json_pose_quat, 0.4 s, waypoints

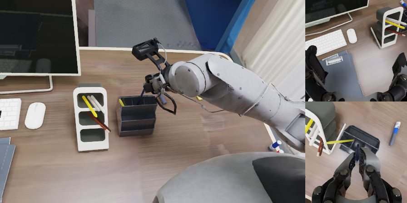R 476 33 261, 53 30 -80, 49 -87 -1, 6. L 354 448 365, 76 -32 -56, -36 -93 3, 121. Camera 20 205 835, 55 -25 -80, -18 -97 18
{"right": {"position": [0.476, 0.033, 0.261], "rotation": [0.084, -0.918, -0.236, -0.308], "gripper": 0.006}, "left": {"position": [0.354, 0.448, 0.365], "rotation": [0.099, 0.870, -0.157, 0.458], "gripper": 0.121}}

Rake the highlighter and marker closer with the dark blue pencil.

{"right": {"position": [0.480, 0.036, 0.208], "rotation": [0.083, -0.919, -0.237, -0.304], "gripper": 0.000}}
